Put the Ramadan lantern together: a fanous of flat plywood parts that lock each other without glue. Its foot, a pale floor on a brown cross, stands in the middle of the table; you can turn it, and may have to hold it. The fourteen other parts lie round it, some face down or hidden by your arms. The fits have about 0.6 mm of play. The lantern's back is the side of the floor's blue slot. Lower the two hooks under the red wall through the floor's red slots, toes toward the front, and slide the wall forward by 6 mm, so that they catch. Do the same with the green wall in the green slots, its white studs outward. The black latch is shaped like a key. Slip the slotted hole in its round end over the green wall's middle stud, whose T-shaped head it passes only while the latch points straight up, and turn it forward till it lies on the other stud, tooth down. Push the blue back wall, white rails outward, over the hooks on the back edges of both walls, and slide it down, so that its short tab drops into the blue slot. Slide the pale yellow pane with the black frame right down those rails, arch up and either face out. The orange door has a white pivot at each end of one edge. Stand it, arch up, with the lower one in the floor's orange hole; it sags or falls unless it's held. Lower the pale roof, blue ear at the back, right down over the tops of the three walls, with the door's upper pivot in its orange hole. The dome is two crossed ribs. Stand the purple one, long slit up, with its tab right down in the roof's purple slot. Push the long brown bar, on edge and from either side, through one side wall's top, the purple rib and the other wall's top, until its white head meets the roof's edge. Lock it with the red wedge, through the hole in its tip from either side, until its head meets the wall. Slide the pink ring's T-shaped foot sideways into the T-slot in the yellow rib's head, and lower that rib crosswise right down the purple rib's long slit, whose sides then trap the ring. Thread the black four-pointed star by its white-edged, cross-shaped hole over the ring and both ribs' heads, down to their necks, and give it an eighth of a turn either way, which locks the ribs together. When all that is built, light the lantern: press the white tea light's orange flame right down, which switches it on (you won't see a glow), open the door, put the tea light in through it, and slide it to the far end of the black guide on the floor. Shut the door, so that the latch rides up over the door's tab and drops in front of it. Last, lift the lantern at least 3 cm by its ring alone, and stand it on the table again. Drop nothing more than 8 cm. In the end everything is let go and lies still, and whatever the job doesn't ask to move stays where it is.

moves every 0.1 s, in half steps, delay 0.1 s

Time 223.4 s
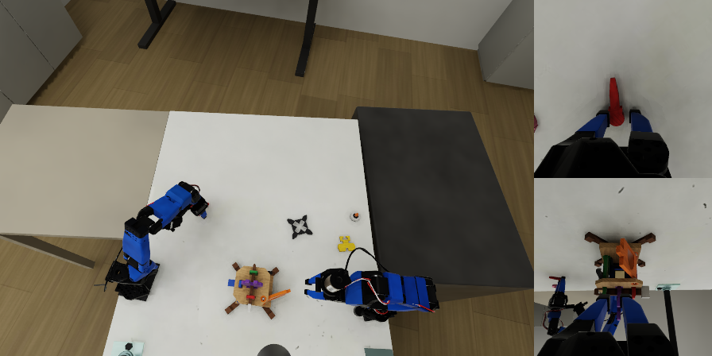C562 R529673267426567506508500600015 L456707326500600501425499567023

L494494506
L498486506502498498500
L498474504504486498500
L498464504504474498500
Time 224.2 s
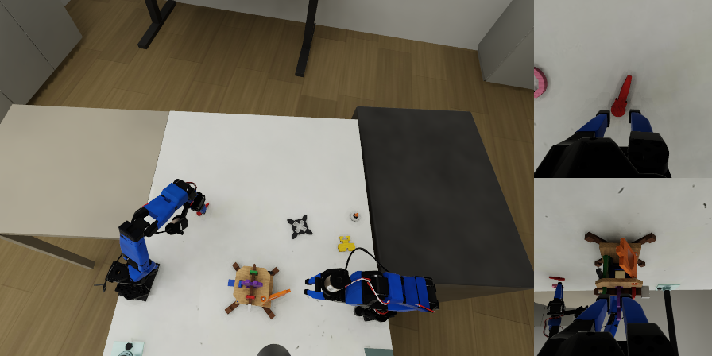C562 R529673267426567506508500600015 L456702327502600504403501525023

L502494508507408486500
L502494508507406484500
L500494506505406482500
L498494504505408480500
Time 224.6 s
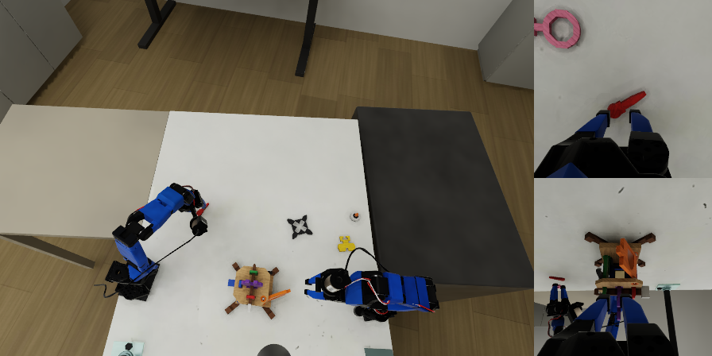C562 R529673267426567506508500600015 L456701328507599512412511454023

L498492504505408478500
L496492504503408476500
L496494504501408474500
L496496502499410472500
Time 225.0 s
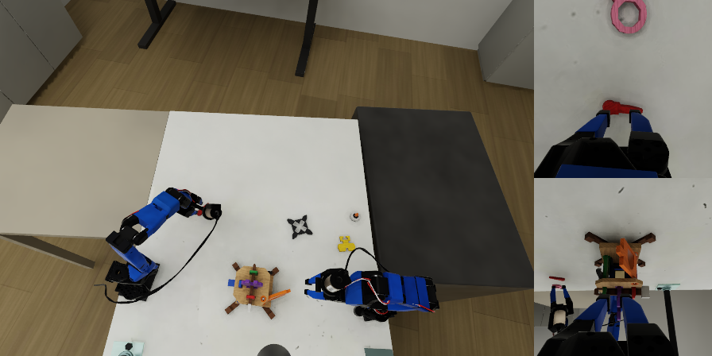C562 R529673267426567506508500600015 L455700329512597521476523406023

L496494500498410470500
L496494498498410468500
L498494498496412468500
L498496496494414466500
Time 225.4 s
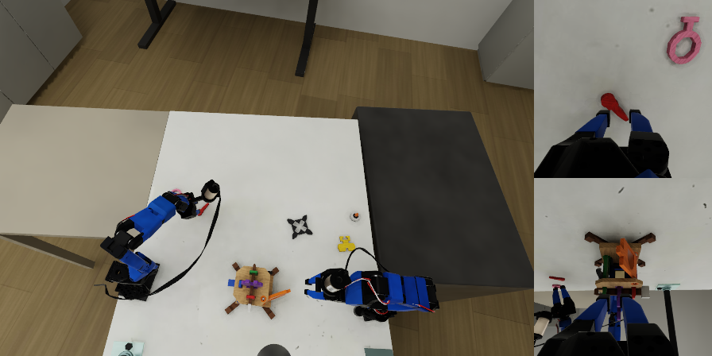C562 R529673267426567506508500600015 L453699329516595528547517414023

L500496498496424468500
L500498496496432470500
L502498498499458480500
L502498498500484492500
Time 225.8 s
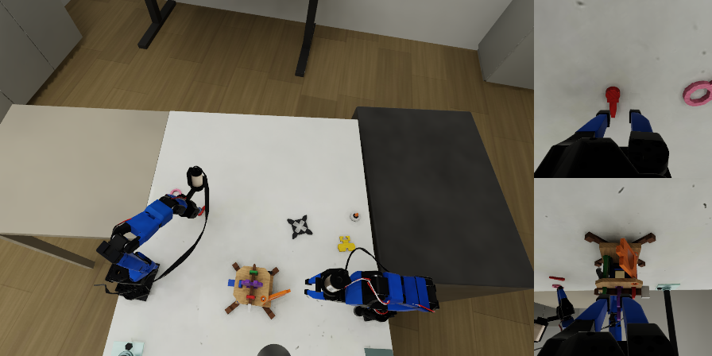C562 R529673267426567506508500600015 L453699329520592533583503444023

L502496500500494496500
L504496500
L504498500
hold
